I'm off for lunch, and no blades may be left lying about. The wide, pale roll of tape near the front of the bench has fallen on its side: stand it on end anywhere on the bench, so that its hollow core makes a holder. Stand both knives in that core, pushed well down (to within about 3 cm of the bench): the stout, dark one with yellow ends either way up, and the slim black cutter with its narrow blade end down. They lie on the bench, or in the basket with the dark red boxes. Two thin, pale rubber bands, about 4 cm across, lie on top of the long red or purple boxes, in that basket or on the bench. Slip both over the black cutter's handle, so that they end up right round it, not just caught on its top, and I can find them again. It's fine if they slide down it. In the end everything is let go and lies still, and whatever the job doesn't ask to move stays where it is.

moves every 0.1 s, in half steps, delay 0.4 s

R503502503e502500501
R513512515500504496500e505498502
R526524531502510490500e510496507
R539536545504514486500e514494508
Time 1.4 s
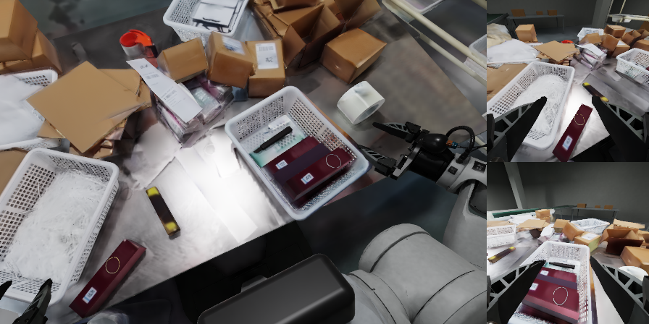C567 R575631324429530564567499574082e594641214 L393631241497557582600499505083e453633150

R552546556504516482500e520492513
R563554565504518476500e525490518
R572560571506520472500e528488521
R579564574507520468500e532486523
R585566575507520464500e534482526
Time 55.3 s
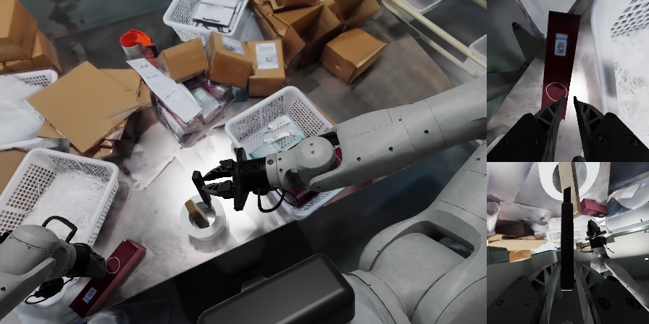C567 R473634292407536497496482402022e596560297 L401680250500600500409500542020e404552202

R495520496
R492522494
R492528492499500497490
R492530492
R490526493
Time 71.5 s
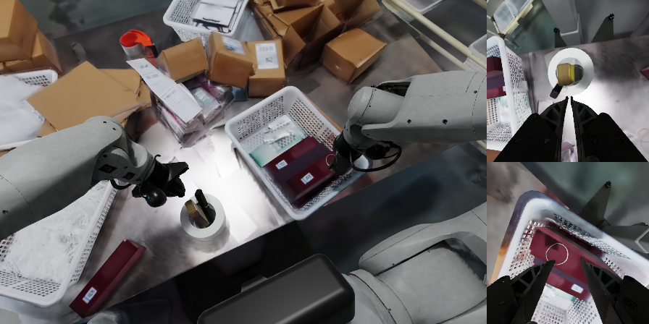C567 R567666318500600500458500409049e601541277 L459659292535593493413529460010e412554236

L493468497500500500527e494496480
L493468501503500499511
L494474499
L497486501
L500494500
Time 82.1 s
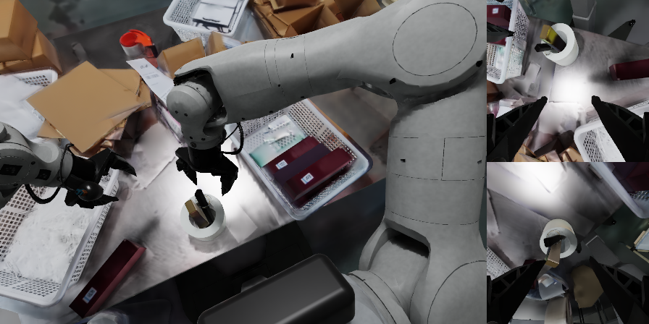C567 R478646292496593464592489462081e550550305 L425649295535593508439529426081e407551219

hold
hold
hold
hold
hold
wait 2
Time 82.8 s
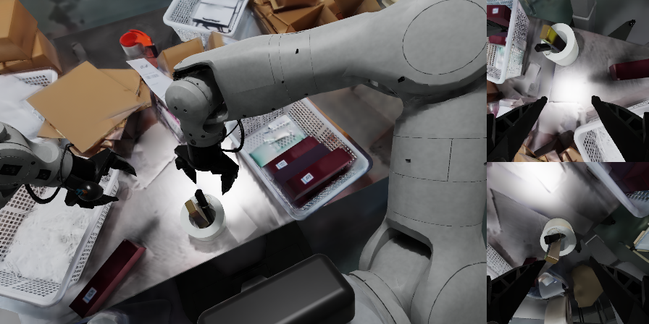C567 R478644292496593465592490462081e551549304 L425649295535593508439529426081e407551219

hold
hold
hold
hold
hold
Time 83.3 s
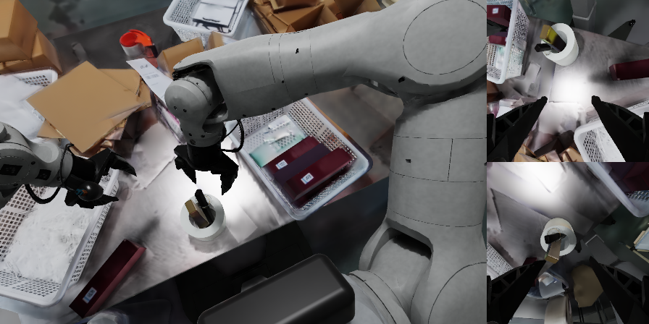C567 R478643292496593465592490462081e551549304 L425649295535593508439529426081e407551219

done
